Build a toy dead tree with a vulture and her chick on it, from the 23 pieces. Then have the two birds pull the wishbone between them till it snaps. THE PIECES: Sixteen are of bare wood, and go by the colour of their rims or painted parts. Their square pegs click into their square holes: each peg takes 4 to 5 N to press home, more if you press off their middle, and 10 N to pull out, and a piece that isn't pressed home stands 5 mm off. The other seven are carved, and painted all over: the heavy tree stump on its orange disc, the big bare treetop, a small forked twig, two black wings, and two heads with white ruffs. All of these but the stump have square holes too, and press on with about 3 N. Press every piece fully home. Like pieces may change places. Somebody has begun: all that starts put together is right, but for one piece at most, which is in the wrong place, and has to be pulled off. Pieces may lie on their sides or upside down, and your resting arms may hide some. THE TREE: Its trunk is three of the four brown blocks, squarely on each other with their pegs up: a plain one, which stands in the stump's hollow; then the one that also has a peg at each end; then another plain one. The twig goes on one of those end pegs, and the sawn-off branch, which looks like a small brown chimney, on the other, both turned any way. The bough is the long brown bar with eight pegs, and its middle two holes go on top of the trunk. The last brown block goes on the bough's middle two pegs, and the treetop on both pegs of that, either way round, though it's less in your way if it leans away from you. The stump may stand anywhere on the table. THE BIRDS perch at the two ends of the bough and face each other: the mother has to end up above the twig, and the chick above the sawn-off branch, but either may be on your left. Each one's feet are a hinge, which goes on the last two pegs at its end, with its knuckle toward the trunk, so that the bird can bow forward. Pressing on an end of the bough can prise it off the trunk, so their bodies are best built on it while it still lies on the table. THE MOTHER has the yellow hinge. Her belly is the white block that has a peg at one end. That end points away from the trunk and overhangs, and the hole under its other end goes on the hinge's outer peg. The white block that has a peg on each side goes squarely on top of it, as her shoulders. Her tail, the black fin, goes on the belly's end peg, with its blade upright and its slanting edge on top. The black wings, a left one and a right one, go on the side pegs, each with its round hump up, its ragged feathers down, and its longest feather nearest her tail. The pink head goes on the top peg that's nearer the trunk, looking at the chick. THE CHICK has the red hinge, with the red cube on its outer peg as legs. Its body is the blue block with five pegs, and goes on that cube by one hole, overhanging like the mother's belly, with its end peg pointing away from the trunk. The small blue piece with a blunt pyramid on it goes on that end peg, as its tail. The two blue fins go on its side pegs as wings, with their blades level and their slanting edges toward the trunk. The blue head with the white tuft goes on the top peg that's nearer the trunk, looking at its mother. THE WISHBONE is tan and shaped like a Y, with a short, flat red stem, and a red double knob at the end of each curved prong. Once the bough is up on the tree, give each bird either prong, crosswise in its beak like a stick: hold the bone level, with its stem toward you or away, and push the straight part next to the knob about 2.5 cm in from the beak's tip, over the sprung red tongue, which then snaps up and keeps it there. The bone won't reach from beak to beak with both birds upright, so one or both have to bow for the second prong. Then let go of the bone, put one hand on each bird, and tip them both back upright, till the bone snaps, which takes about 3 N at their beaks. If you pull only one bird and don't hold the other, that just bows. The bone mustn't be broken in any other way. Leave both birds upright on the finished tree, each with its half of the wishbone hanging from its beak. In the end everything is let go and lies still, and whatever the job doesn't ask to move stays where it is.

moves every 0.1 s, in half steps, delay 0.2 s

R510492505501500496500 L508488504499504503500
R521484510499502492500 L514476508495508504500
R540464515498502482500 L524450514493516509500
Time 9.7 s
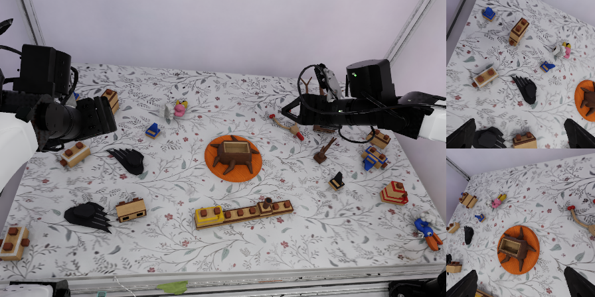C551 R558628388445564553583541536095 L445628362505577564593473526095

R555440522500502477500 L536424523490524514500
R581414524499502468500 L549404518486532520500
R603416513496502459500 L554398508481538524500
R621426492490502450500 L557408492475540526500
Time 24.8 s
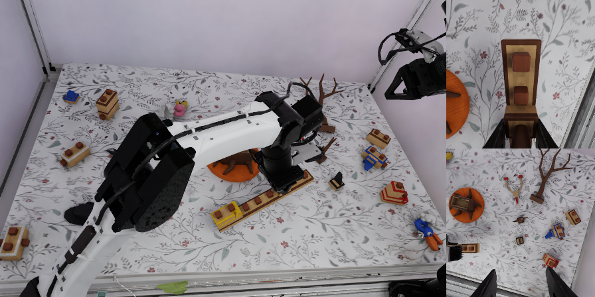C551 R602597376485590540593499536054 L553650347538592502540485410031

L519364495498488426490
L514362486498492426490
L506362483500494423490
L497360474500498423490
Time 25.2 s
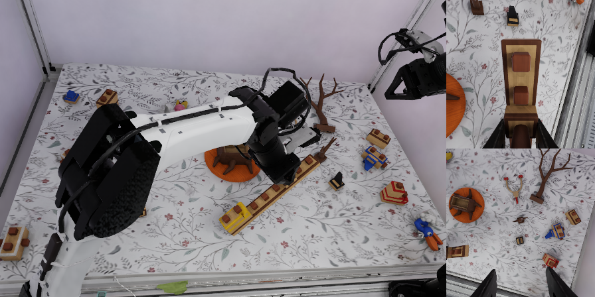C551 R602597376485590540593499536054 L553639346559581503542473413031

L490358467502500423490
L483358459504506424490
L476360453507508425490
L484380461507510438490
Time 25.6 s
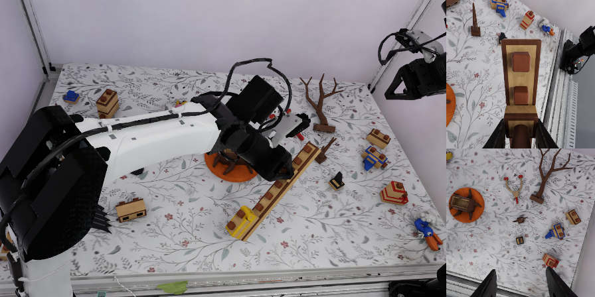C551 R602597376485590540593499536054 L549628342577563505537461416031

L477390455507512442490
L471396449507514442490
L466412447507514449490
L456410439509516448490
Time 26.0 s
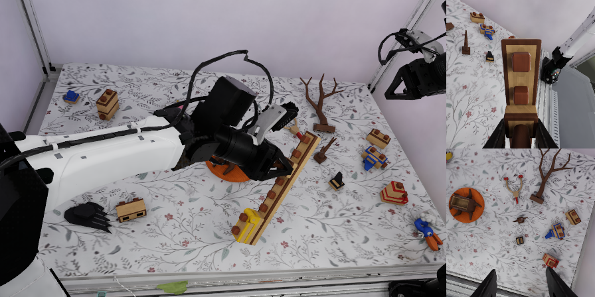C551 R602597376485590540593499536054 L545618337590544504527454415031

L454406434512520446490
L449416429513520448490
L444424423514522452490
L443430419517522453490
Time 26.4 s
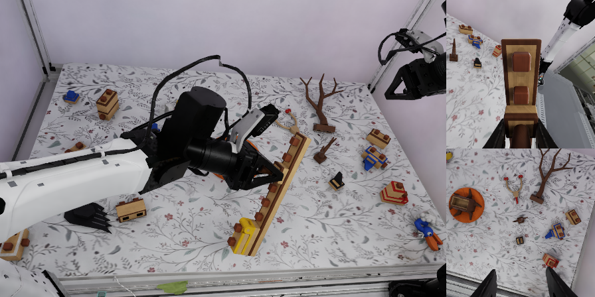C551 R602597376485590540593499536054 L537613330596528501515450415031

L450438429515520460490
L454448434515520465490
L459452440514518467490
R485504506503500503500 L466464455512514474490
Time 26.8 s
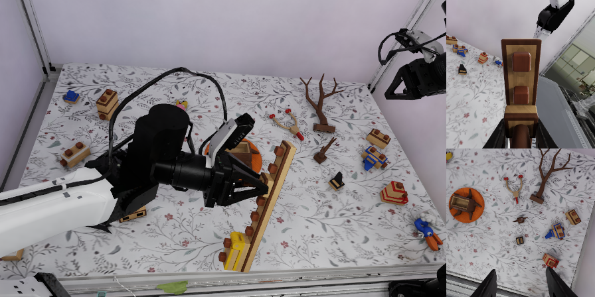C551 R602597376485590540593499536054 L529609320599513495502451413031

R469508509505498507500 L478468468510510481490
R443516519510498516500 L486466480509508484490
R425524523512498521500 L490472484509506488490
R441516519511500519500 L491476486507504489490
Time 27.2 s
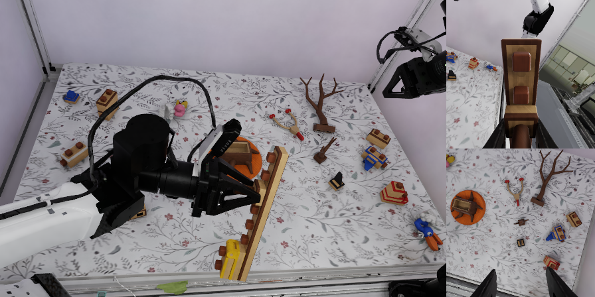C551 R600597377484589542593500536054 L526607315599506491494454412031

R434502518516500526500 L491478488507504491490
R429496515518500532500 L492482490505504492490
R417504513519498534500 L493486494504502494490
R407506508518496538500 L497494497
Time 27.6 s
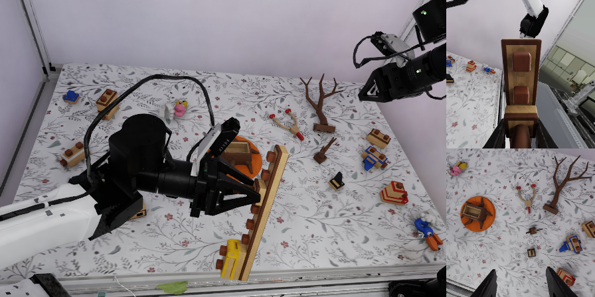C551 R590602380477587544592505538054 L525605314599503489492456411031

R400504507519496540500
R403502503518496543500
R402496495518494544500
R404492488517492547500 L501504502
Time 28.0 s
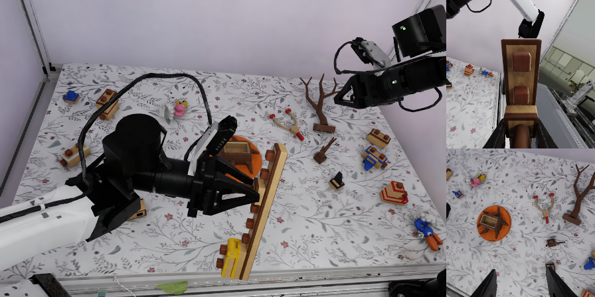C551 R576608380465581547590515541054 L524603313599501488490458410031

R411488484517492547500 L501504502
R413484472517490547500 L501504502
R414482463517488547500
R421478459517488545500
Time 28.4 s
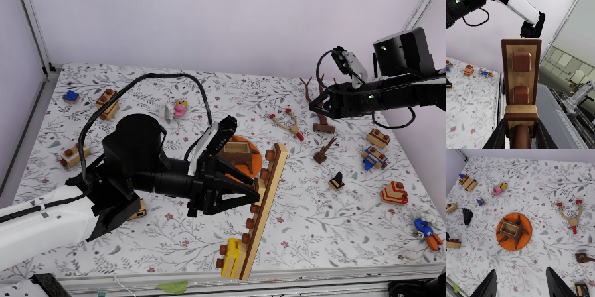C551 R563612377450572548584528546054 L524603313599501488490458410031

R427472452518486544500
R431468444518484544500
R438468442518484543500
R444464433517482541500
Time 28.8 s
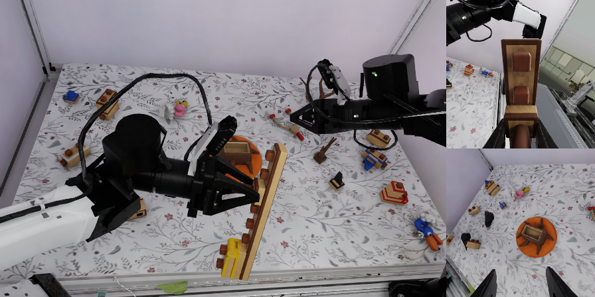C551 R551615369436560547575538553054 L524603313599501488490457410031

R450460427517480541500
R458462426516480539500
R467458421518478538500
R472456417518478538500
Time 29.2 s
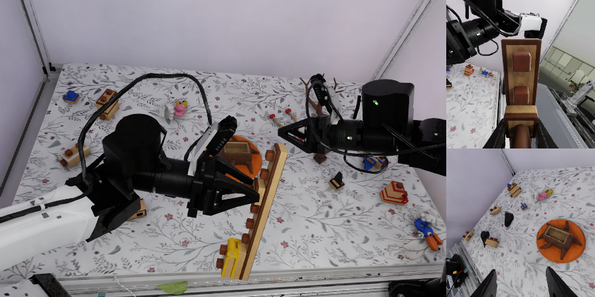C551 R543615358423548543564545562054 L524603313599501488490457410031

R475456415520478537500
R480454411520478537500
R487452411519478535500
R494452413519478534500
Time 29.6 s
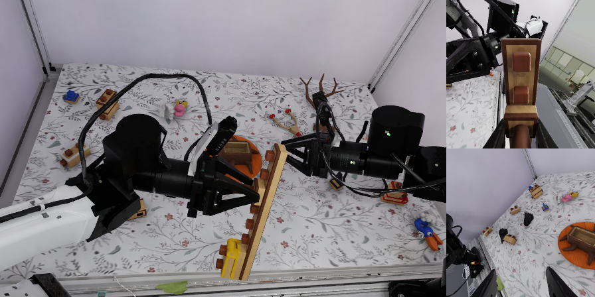C551 R538613345413534536549549572054 L524603313599501488490457410031

R502452412519480535500
R506454412519480535500
R508464433517486528500
R511464443514488527500
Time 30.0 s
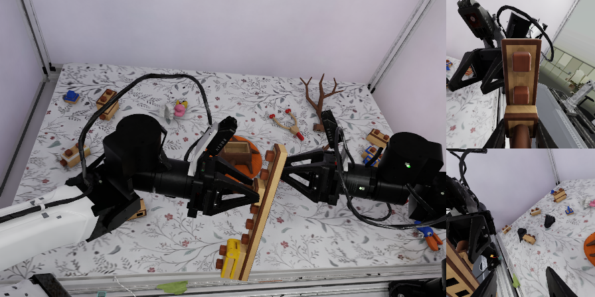C551 R537610330406521527534549580054 L524603313599501488490457410031

R514466450513490525500
R517472453515490522500
R516476469513494519500
R514476476513496517500
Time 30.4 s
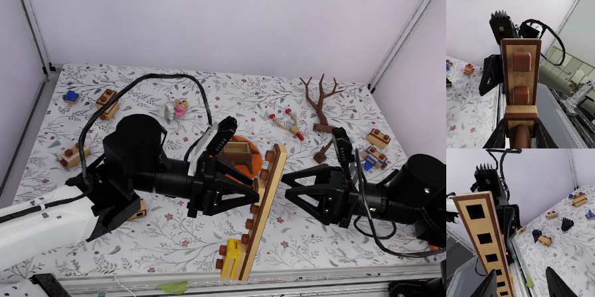C551 R537607319402510519521549585054 L524603313599501488490457410031

R514482480510498516500
R513486476509496514500
R514486480509498514500
R513486484509498512500
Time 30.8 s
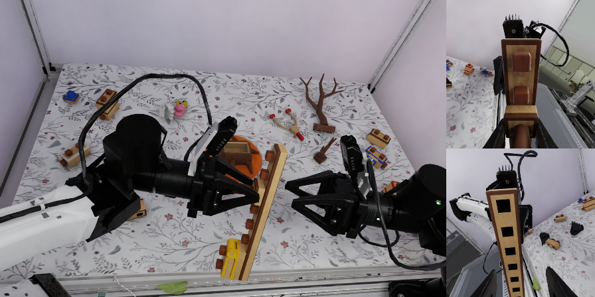C551 R537605315401504515515548587054 L524603313599501488490457410031

R507488491508500510500
R501490496508502510500
R495492498507502508500
R494498500507502506500
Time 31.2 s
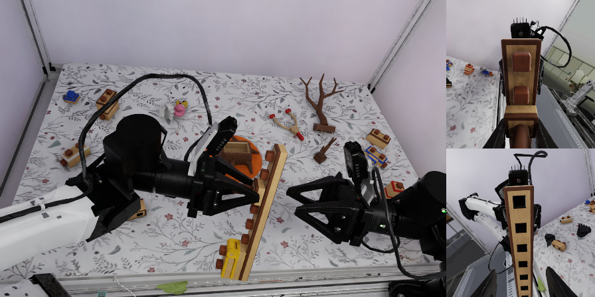C551 R538604311401500512510547588054 L524603313599501488490457410031

R498500505506504504500
R502496506506504504500
R504492505506504504500
R504492505506504504500
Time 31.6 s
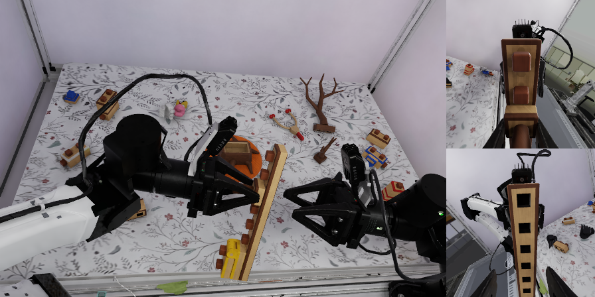C551 R536604311401499511509547588054 L524603313599501488490457410031

R504494505506504504500
R505494502506502504500
R505498502
R504502501
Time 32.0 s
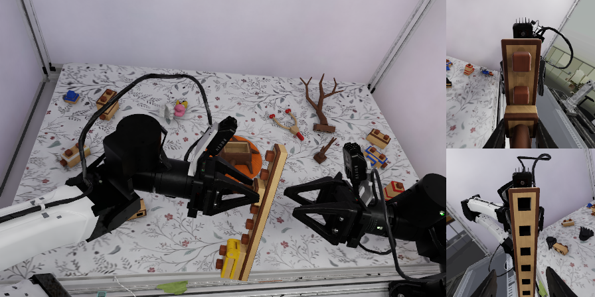C551 R536603311401497512509546588054 L524603313599501488490457410031

R503506501
R503506501
R503504501
hold
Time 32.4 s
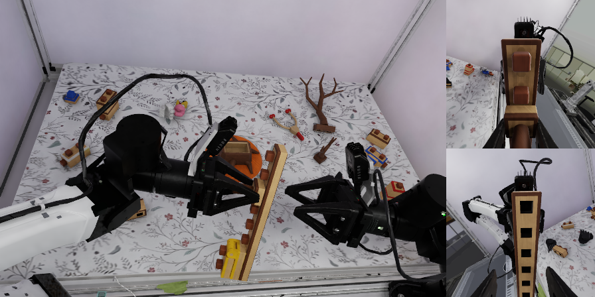C551 R537603311401496512509544589054 L524603313599501488490457410031

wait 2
R486498509499500498500
R475498518
R471498519
R463490516
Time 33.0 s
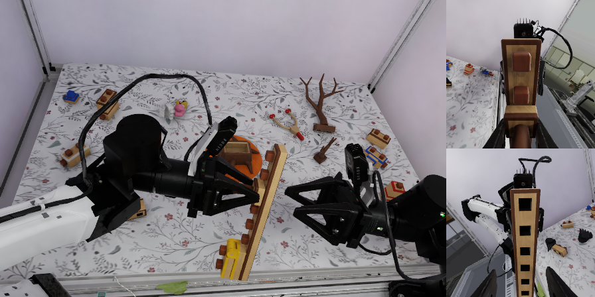C551 R537604311401497512510544589054 L524603313599501488490457410031

R463478505
R466470500502498506500
R467472497502498506500
R471474496502496506500
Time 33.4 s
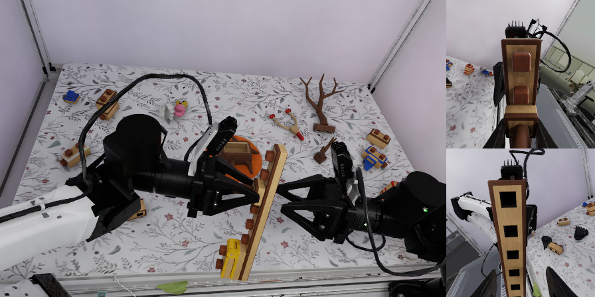C551 R533607314401500514513545589054 L524603313599501488490457410031

R470474494502496506500
R470474494502496506500
R472474493502496506500
R476474494502496506500
